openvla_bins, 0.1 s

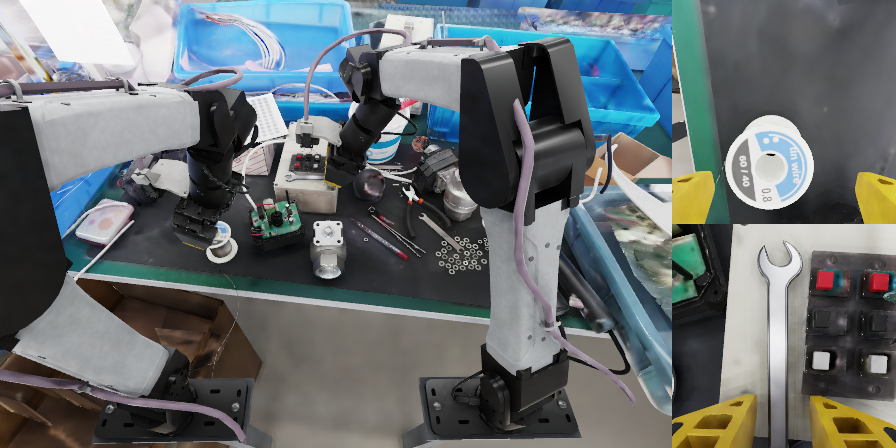R -12 -98 666, -48 51 71, 4 -80 60, 26. L -218 -10 594, -32 46 83, 22 -82 53, 73. Camera 566, 0 -59 -81

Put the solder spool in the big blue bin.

128 123 122 127 129 128 70 128 130 131 127 128 128 200
